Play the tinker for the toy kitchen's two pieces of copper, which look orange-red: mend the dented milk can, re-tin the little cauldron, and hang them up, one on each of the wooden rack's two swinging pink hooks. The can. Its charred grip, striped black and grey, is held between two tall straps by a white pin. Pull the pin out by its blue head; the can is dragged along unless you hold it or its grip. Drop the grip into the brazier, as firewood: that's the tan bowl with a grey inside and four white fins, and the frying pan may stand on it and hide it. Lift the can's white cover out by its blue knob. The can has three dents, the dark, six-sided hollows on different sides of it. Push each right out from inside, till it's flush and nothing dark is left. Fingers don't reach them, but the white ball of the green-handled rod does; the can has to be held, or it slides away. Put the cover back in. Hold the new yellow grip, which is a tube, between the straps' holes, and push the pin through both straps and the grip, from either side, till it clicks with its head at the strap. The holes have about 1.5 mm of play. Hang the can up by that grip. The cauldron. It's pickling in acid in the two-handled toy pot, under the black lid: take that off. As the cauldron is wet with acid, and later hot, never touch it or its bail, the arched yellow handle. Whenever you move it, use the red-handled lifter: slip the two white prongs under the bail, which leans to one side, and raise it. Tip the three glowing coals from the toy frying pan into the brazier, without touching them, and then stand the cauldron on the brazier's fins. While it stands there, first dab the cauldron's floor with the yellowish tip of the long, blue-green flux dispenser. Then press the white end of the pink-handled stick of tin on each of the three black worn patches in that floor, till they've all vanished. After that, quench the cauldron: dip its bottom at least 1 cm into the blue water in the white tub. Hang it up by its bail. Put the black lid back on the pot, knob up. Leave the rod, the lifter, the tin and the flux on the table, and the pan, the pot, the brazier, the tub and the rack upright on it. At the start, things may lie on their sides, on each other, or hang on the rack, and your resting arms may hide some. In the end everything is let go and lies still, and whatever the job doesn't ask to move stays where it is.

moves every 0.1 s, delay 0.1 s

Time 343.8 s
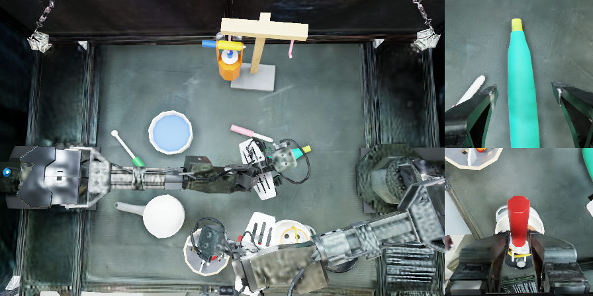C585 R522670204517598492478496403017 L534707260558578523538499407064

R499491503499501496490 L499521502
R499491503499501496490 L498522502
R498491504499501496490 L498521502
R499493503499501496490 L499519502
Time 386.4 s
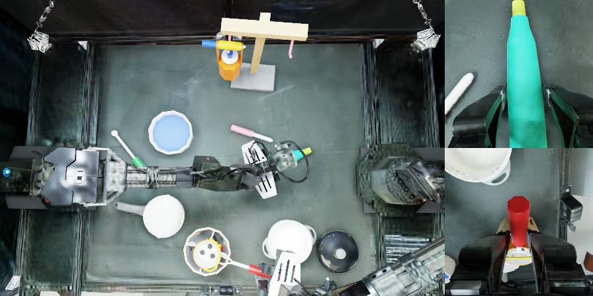C585 R518679199468594509517497598017 L535716260555581521538498407041

L501498503
L501498502
L500499502
hold
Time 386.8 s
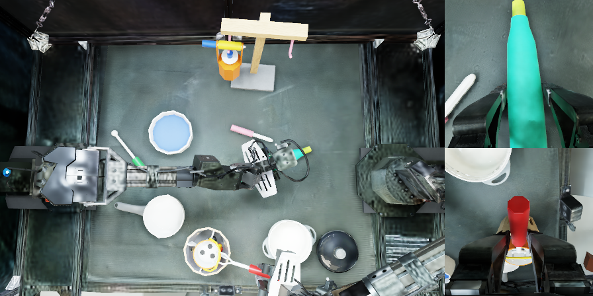C585 R518679199468594509517497598017 L535716260555581521538498408041

L500498500
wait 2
L500499500500501499520
L499500499500501500520
L500498499500500500517
L501497499
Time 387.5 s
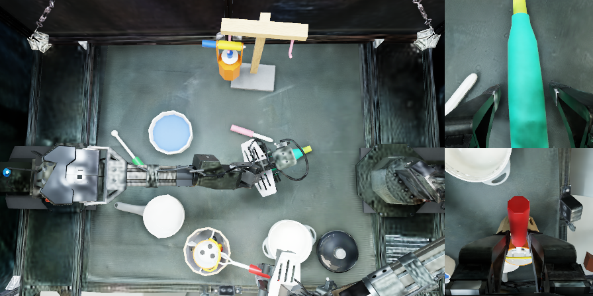C585 R518679199468594509517497598017 L535717261555581521538498408058

L502497499
L502496498
L502497498
L502497498
L502498498
L500483498
L497470499
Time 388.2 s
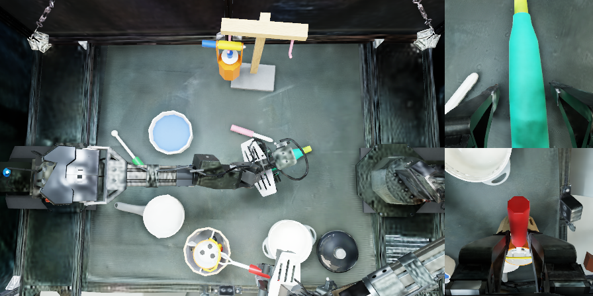C585 R518679199468594509517497598017 L534717261554581522539499408060

L490463504501504501500
L484464511501507504500
L476482520500509508500
L472499527499510510500
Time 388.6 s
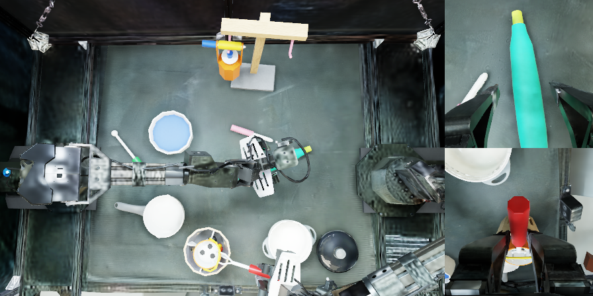C585 R518679199468594509517497598017 L531705262554582519531501405060

L472507528498511509500
L472509525498511508500
L474506521497512505500
L475505518496513504500
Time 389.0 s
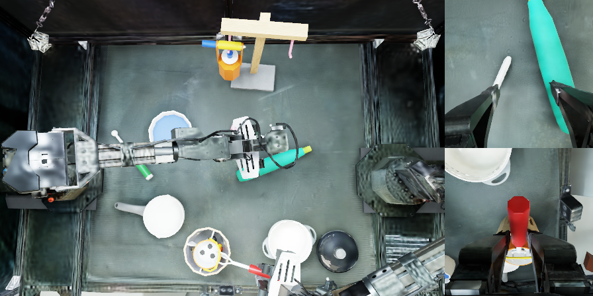C585 R518679199468594509517497598017 L522706271547588510514503401060

L477504517496513502500
L478502517496512501500
L480500515496512499500
L481500514496513498500
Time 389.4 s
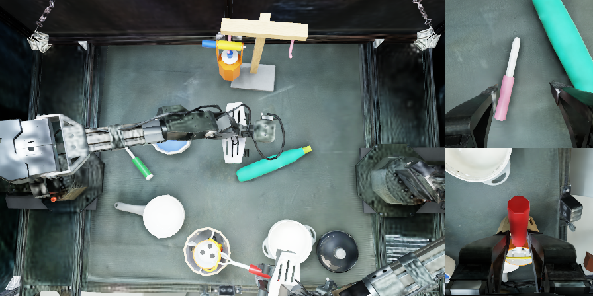C585 R518679199468594509517497598017 L515707277546589498495501400060

L487500509497507498500
L488500508497506497500
L488499506497507497500
L489498508498507496500
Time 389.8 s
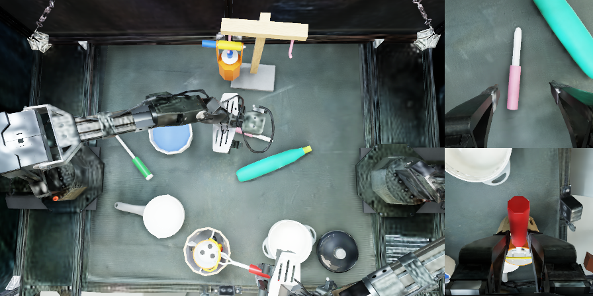C585 R518679199468594509517497598017 L512706281549587490482499402060

L492499507498503498500
L494499505498502498500
L493500503498503498500
L493499504499504497500
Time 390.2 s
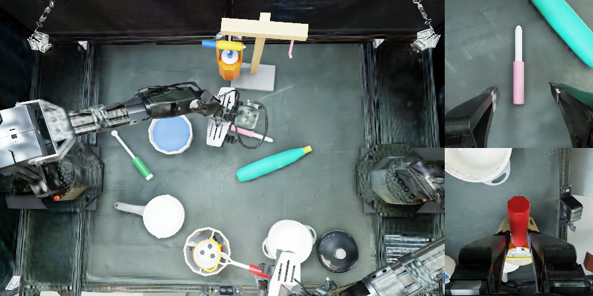C585 R518679199468594509517497598017 L510704283552584486475499403060

L492499506499503497500
L493499507499503496500
L494501503498503498500
L495501502
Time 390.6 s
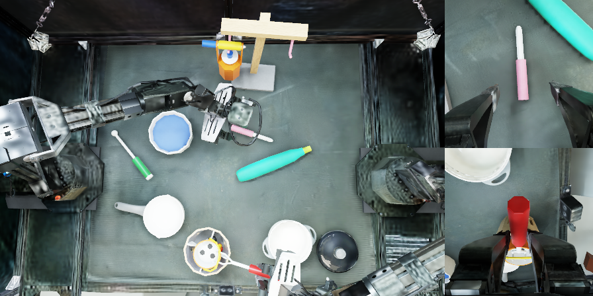C585 R518679199468594509517497598017 L509703285555582483470501405060

L497502500
L497503499
L497503499
L497504499
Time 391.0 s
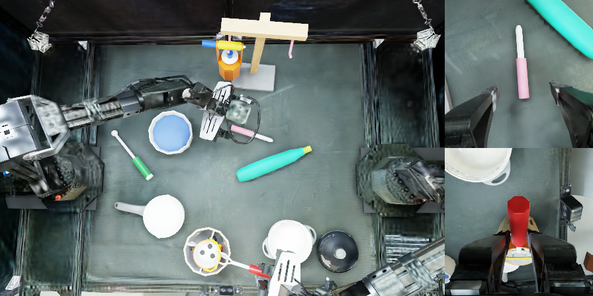C585 R518679199468594509517497598017 L509703285556581482469500405060

L498503499
hold
hold
hold
L502510500500500500482
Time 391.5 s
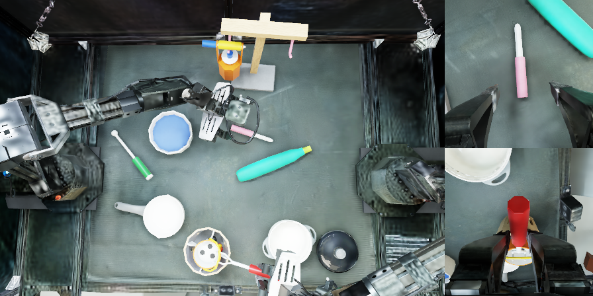C585 R518679199468594509517497598017 L508703285555581482469500405060

L503520499500500500482
L503520500500500500490
L502523498
L502522497
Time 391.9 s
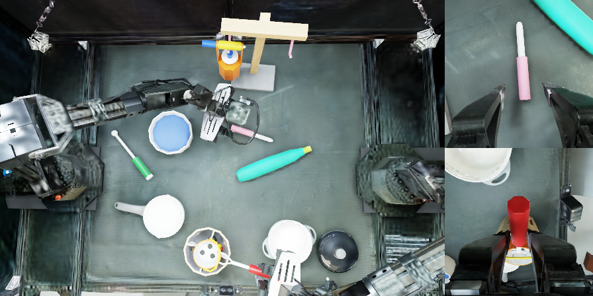C585 R518679199468594509517497598017 L509707286557581482469501405043

L502521497
L502515497
L501514497
L501513496
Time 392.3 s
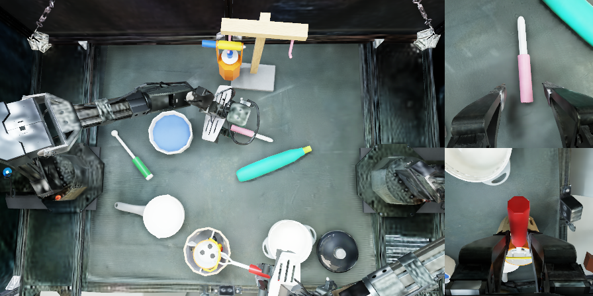C585 R518679199468594509517497598017 L510711286557580482470500405043

L501515496
L501515496
L501516495
L501514495
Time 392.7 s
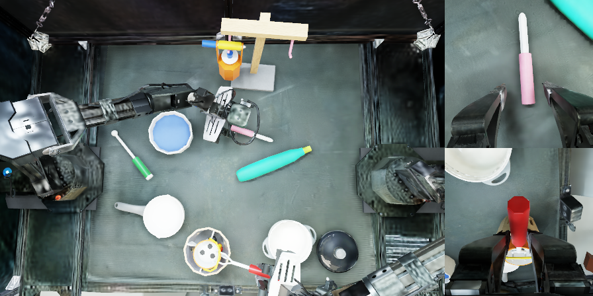C585 R518679199468594509517497598017 L510714286557580483470501405043

L501510496
L501508495
L500507494
L501506495
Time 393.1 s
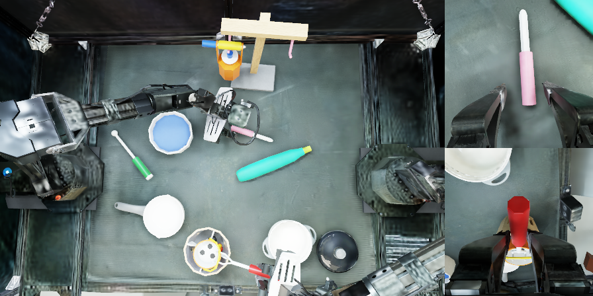C585 R518679199468594509517497598017 L510715286557580483470500405043

L500506494
L501506495
L501504495
L500503497
hold
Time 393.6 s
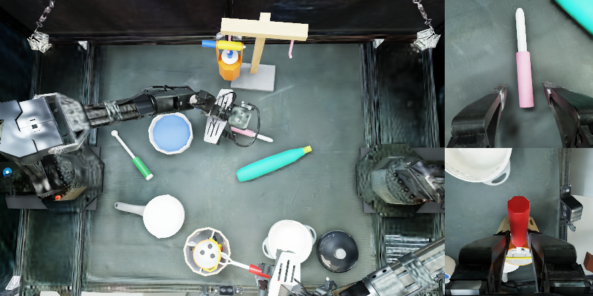C585 R518679199468594509517497598017 L510717285556581482470500405043

hold
hold
L500501500500500500460
L500501500500500500460
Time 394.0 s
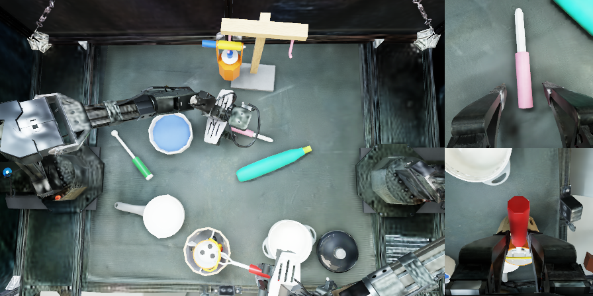C585 R518679199468594509517497598017 L510717285556581482469500405035

L500500500500499500472
L500500500500500500485
L500500499500500500485
L501499500500500500485
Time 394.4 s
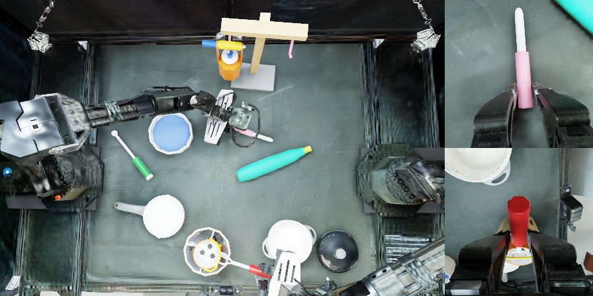C585 R518679199468594509517497598017 L510717285556581482470500405016

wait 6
L498484501
L496469501
L498454490495498501490
L502445482490495501490
L506454471487495503490
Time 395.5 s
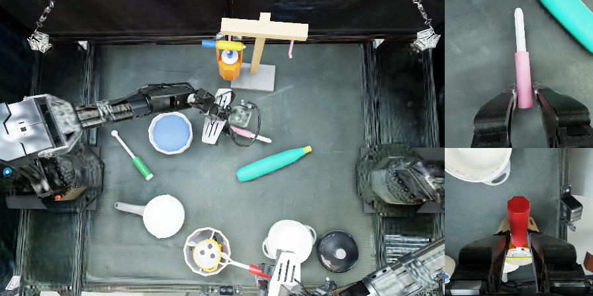C585 R518679199468594509517497598017 L508710282553582479472493404016

L508464465486496504490
L507475472490497503490
L506476472489497503490
L505474471487495505490
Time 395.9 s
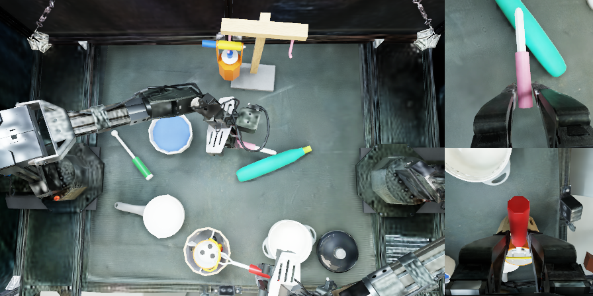C585 R518679199468594509517497598017 L509701270548582468479475405016

L505476475490496503490
L504476473490497504490
L503473468488496506490
L503476474490497505490
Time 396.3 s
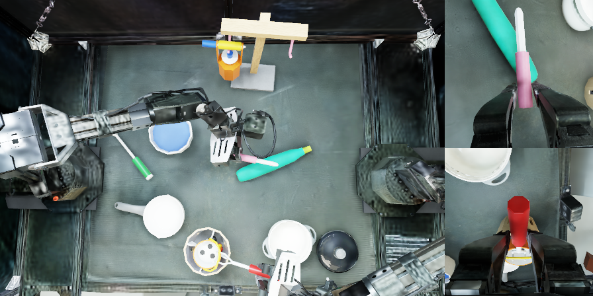C585 R518679199468594509517497598017 L509697260542581459489459409017

L501476472491497506490
L500474469489496508490
L500476474491497506490
L498477472491498507490
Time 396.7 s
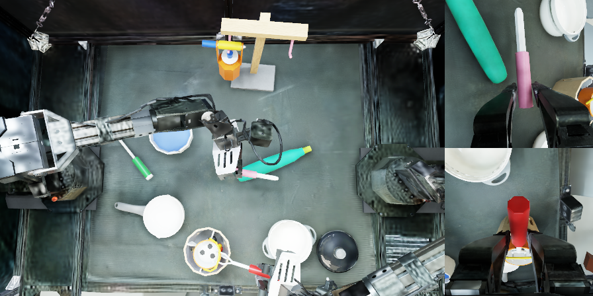C585 R518679199468594509517497598017 L508691249535579450499447415017

L496474470490497509490
L497478475492498507490
L495476473492498508490
L493476470491497511490
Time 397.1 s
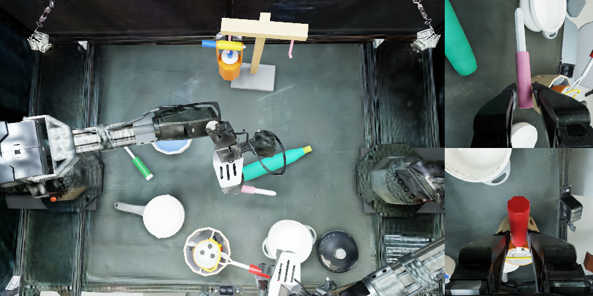C585 R518679199468594509517497598017 L506685239527577443510439422017

L494478476493498509490
L492477475494498509490
L490475472493497512490
L492479477494498509490
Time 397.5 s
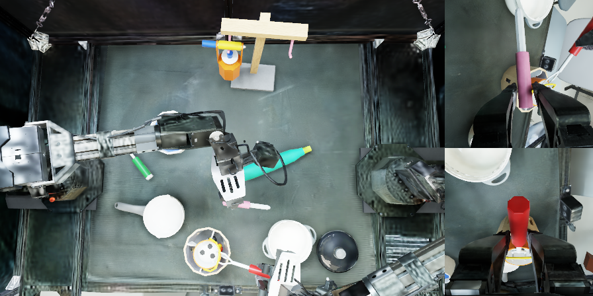C585 R518679199468594509517497598017 L502679230517576437524435428017

L489477475495499511490
L486473471495498514490
L481471468495498518490
L480471467495498518490
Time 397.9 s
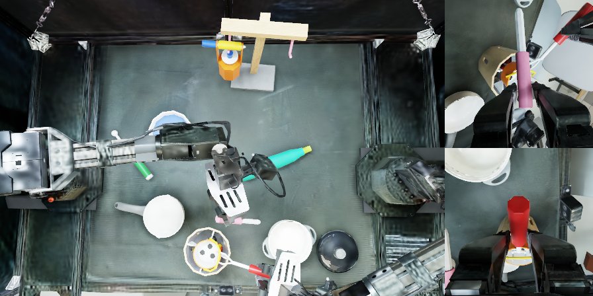C585 R518679199468594509517497598017 L497672220506574433540437434017

L478471469497498519490
L477471472498498519490
L475472473499499519490
L474472475500499519490
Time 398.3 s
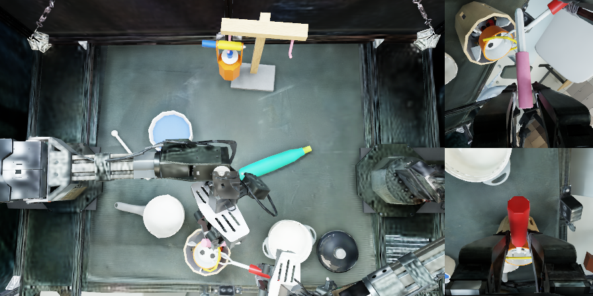C585 R518679199468594509517497598017 L489663209489571431558448437017

L474473477503499519490
L473474479504499520490
L474484482504500518490
L477495486504500515490
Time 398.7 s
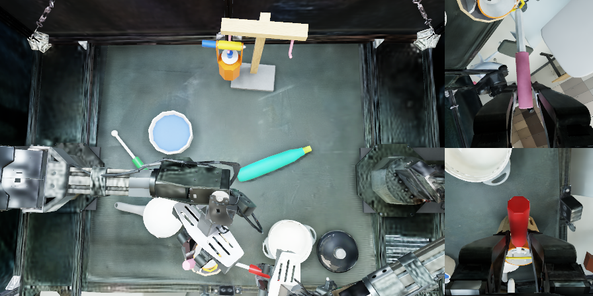C585 R518679199468594509517497598017 L479654201472569433571468437017

L485500491503500510490
L492506496502500505490
L496511499
L498512500
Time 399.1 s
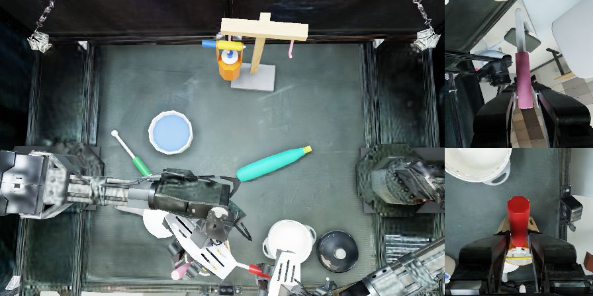C585 R518679199468594509517497598017 L474654198464568436574479436017

L499511500
L499509499
L499509500
L499509500
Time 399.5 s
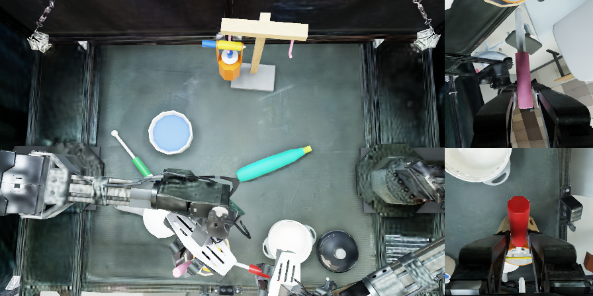C585 R518679199468594509517497598017 L474658198464568436574480436017

L499509500
L499505500
L499503500
hold
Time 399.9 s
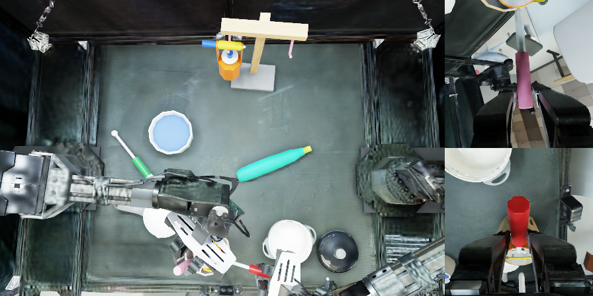C585 R518679199468594509517497598017 L474660198464568436574480436017

hold
hold
hold
hold
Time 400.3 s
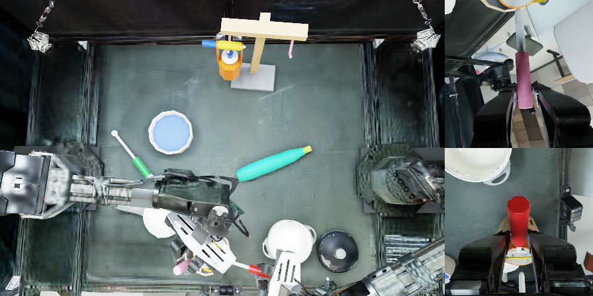C585 R518679199468594509517497598017 L474660198464568436574480436017

hold
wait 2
L501508499499500501490
L503517497498501500490
L503522498
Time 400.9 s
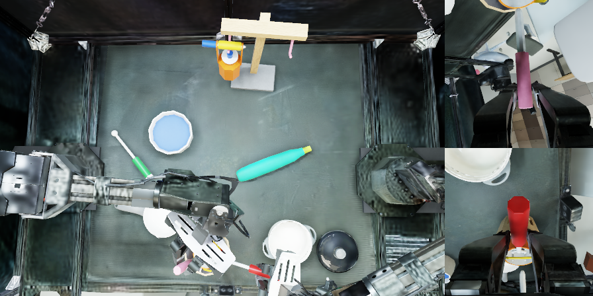C585 R518679199468594509517497598017 L474662198464567436574479436017

L502523499
L501520500
L500518500
L500516501
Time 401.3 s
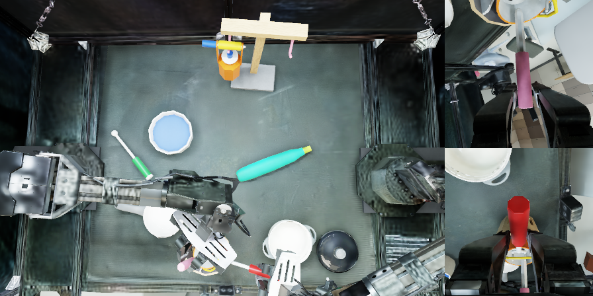C585 R518679199468594509517497598017 L474669197463567435573478436017

L500515501
L500514502
L500514503
L500510503
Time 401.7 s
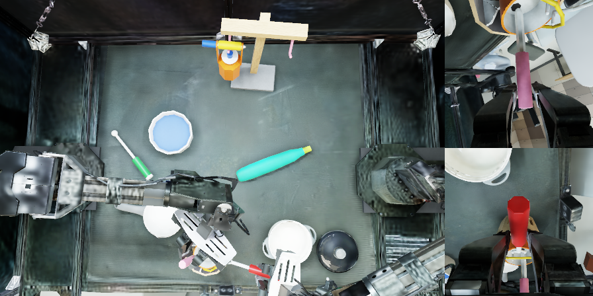C585 R518679199468594509517497598017 L474673197463566435573477436017

L500507503
L500506503
L500506502
L500506502
L500505502
L503495500
L507483498
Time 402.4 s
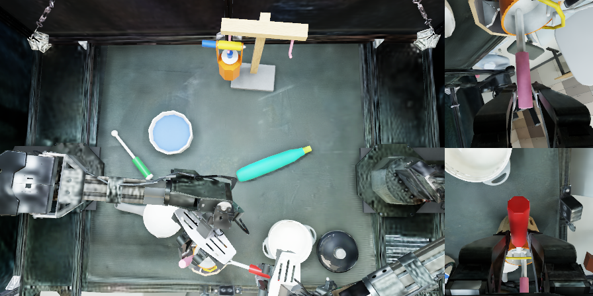C585 R518679199468594509517497598017 L474673197464566434573477436017

L517485494
L525490491
L518496493
L509497497
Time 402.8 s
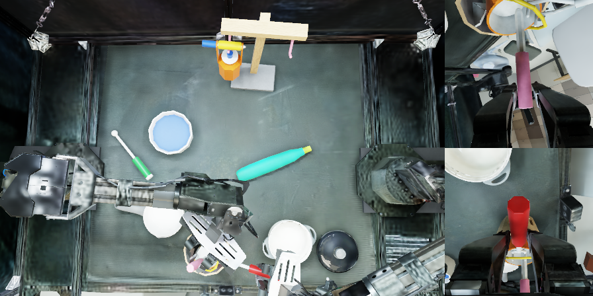C585 R518679199468594509517497598017 L480670196463567435574478436017

L504501499
L502504499
L502508500
L501510500
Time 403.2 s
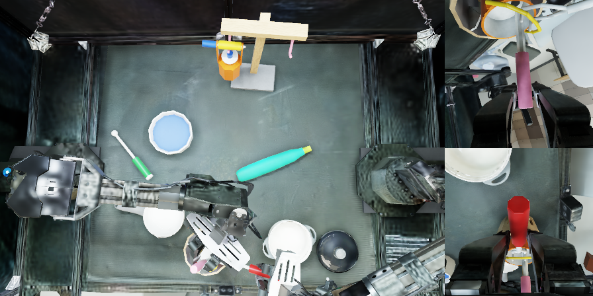C585 R518679199468594509517497598017 L481671195463567435573478436017

L499513501
L498512503
L499509503
L500507503
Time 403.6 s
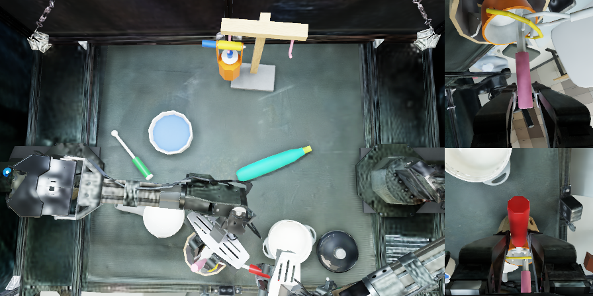C585 R518679199468594509517497598017 L481674195463566434573477436017

L500506502
L500506502
L500505502
L500504501
L500493505
L499483506
L497485515
L496488520
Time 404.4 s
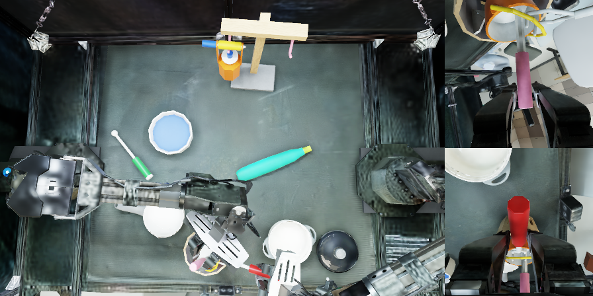C585 R518679199468594509517497598017 L480673196462566435573479435017

L499489519
L500491513
L500493506
L500493503
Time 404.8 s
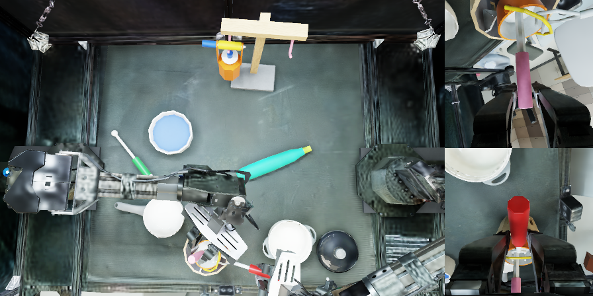C585 R518679199468594509517497598017 L479671200462566435574479436017

L500493503
L500493503
L500498503
L501503502
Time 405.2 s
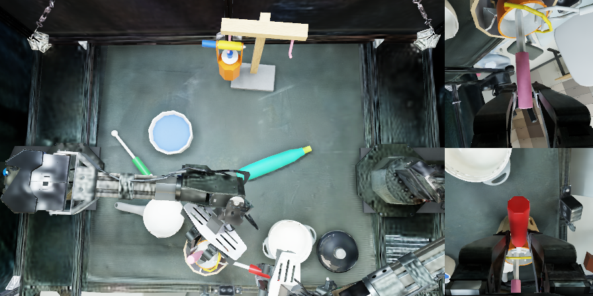C585 R518679199468594509517497598017 L479670201462566435573479435017

L500509502
L501512501
L500513502
L499513503
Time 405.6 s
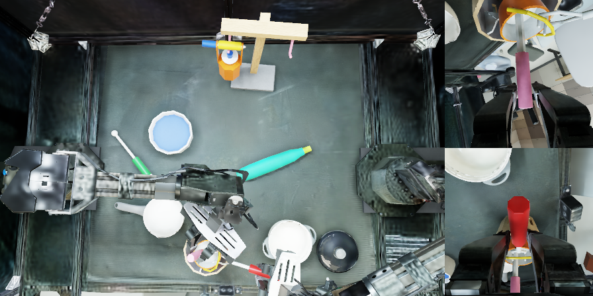C585 R518679199468594509517497598017 L479673201463567435573478435017

L500510504
L501507502
L501507502
L501507501
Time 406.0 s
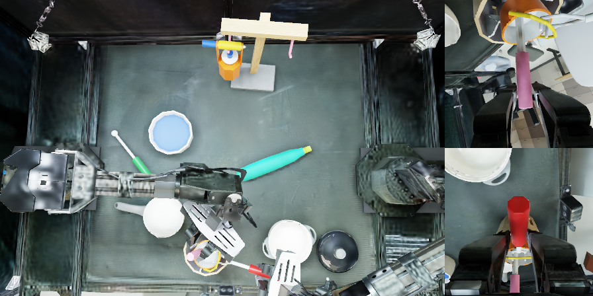C585 R518679199468594509517497598017 L479674201463566435573477436017

L501506501
L501505501
L501492499
L501478498
L497465494501500501490
L493456491501500499490
L494455510
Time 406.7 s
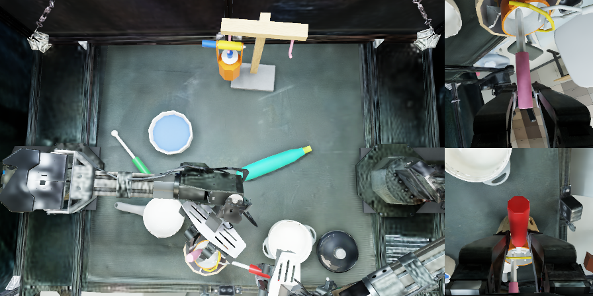C585 R518679199468594509517497598017 L479668201463567436575481436017

L495458528
L499470534
L501479530
L501485520
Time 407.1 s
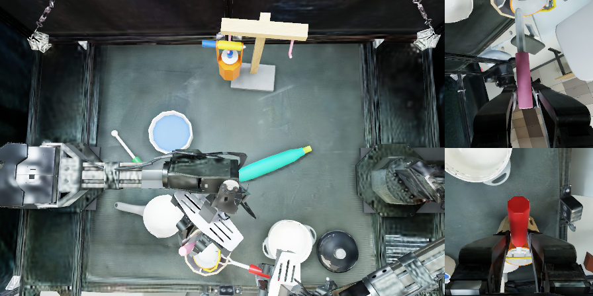C585 R518679199468594509517497598017 L477657209462567436574481436017

L500486513
L500488510
L501490509
L501491509
